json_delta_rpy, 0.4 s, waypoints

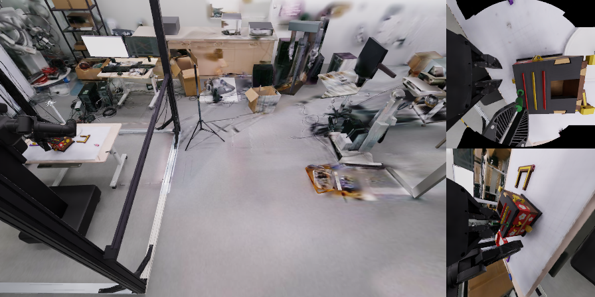R 296 4 165, 63 32 -71, -46 89 0, 14. L 255 72 87, -9 -27 -96, -38 -88 28, 33. Camera -1253 -1711 1713, 67 -1 -74, -2 -100 0

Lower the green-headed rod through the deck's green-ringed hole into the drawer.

{"right": {"position": {"x": 0.1, "y": 0.1, "z": -18.2}, "rotation": {"roll": -0.1, "pitch": 0.1, "yaw": -0.1}, "grip": 0.00}, "left": {"position": {"x": 0.1, "y": 0.1, "z": -0.2}, "rotation": {"roll": -0.1, "pitch": 0.0, "yaw": -0.1}}}
